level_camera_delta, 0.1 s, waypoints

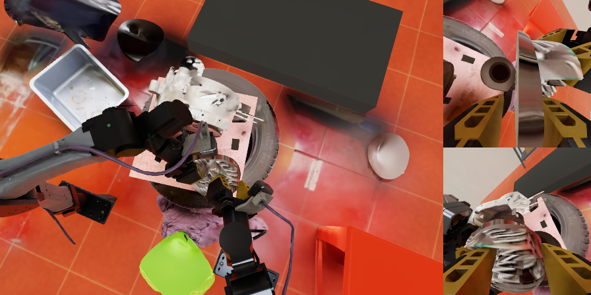R 25 570 31, -7 44 90, 75 61 -24, 63. L -57 583 64, 58 74 -34, 10 -48 -87, 42. Camera 834, 0 98 20, 100 0 0

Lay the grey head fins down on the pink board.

R499485506506500502459 L499489504502499495501
